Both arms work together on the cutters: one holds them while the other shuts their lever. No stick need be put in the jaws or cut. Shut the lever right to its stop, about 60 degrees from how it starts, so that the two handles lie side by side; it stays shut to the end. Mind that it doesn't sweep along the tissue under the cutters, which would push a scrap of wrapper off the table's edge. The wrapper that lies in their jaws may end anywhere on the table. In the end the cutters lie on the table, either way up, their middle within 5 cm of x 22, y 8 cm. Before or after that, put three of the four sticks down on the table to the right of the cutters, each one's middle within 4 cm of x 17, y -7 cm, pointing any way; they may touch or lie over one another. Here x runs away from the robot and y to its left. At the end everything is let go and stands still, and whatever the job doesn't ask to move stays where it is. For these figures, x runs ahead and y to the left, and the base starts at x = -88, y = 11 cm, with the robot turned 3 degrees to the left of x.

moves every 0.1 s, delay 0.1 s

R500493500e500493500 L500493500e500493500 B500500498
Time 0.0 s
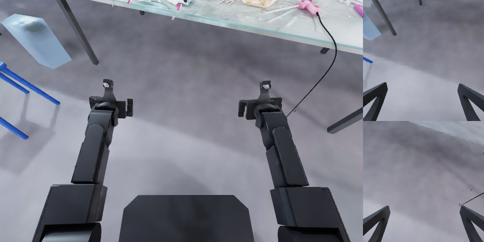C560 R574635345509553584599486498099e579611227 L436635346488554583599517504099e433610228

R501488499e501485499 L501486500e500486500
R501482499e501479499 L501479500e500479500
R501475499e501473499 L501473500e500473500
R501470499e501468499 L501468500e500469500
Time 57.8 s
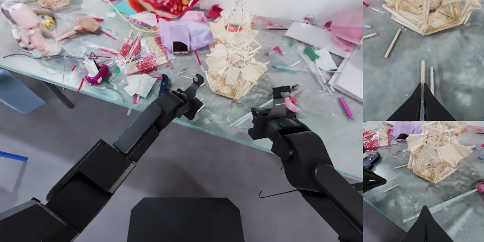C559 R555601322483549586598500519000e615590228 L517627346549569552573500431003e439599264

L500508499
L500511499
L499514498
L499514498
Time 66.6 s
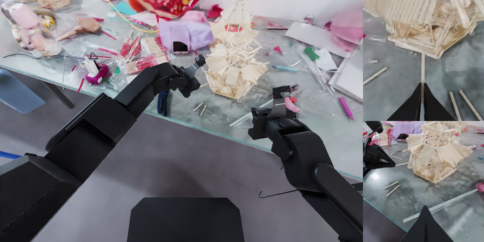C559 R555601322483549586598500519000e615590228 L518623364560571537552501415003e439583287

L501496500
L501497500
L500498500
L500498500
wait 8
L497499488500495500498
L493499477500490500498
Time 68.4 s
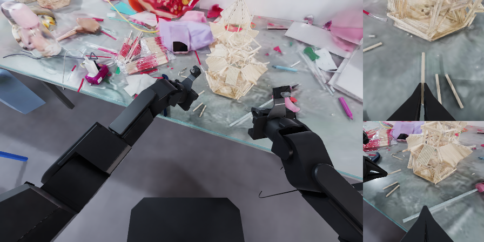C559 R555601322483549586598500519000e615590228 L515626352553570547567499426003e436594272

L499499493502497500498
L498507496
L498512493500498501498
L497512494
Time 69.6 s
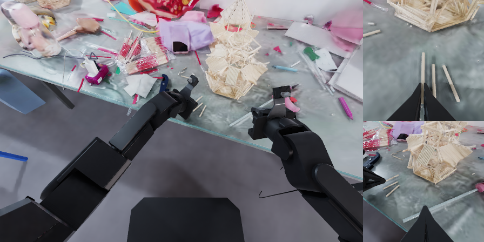C559 R555601322483549586598500519000e615590228 L513630348551568552572499431003e436598265

L501506497
L501506497
L501506498
L501505498
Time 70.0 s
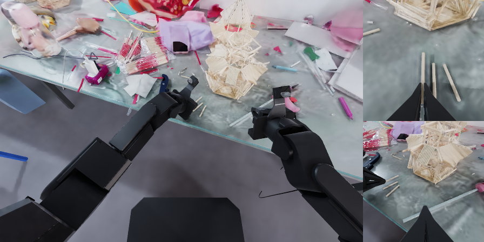C559 R555601322483549586598500519000e615590228 L513631348551568552572500430003e436598265

L501502499
hold
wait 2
L500499500500499500514
L500499500500499500510
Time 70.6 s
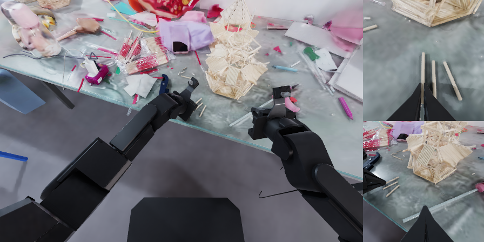C559 R555601322483549586598500519000e615590228 L513632348550569552572500430004e436598265

L500499499500500500507
hold
L500498500
L501498500
L500485499
L500472498
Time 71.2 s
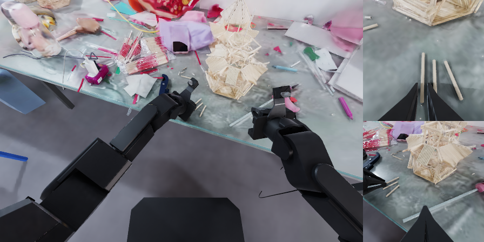C559 R555601322483549586598500519000e615590228 L513633347549570551572500431012e436598264

L498456489501493499518
L494449480501486499518
L494448469501484498511
L497448466501484497500
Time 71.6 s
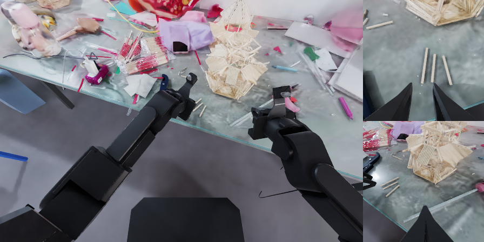C559 R555601322483549586598500519000e615590228 L508623341537575555581502442029e437600260

L499449473502486496500
L499455478502489496500
L499471490502494497500
L503484497502499497500
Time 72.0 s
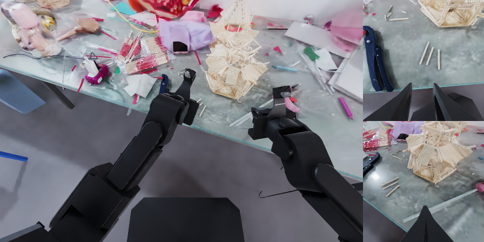C559 R555601322483549586598500519000e615590228 L506609330526575560591502458029e442605252

L500493500
L500493500
L500493501
L500493501
L500494501
L500495501
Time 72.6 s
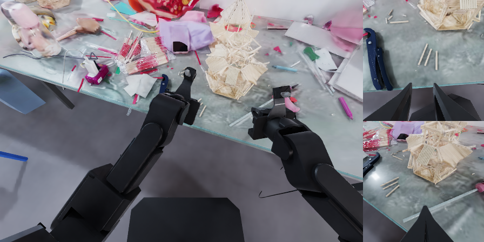C559 R555601322483549586598500519000e615590228 L507607330527575561591501459029e443605251

L500496501
L500497501
L500498501
hold
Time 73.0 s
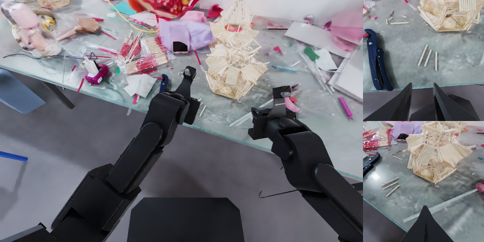C559 R555601322483549586598500519000e615590228 L507606330527574561591501459029e443605251

hold
hold
hold
hold
